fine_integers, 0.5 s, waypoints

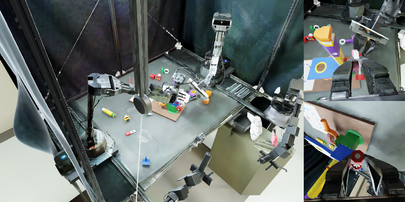R -104 -105 92, 30 61 -73, -81 -24 -53, 29. L -107 -49 182, 27 -82 -51, -95 -31 -1, 11. Camera -682 661 1017, 54 -46 -71, -66 -75 0
-10437,-10483,9171,-20238,12838,1028,2922,-10661,-4906,18195,18740,-13610,10773,1120

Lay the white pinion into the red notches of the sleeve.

-10061,-10267,9579,-20179,12807,1179,0,-10661,-4908,18203,18736,-13603,10774,0
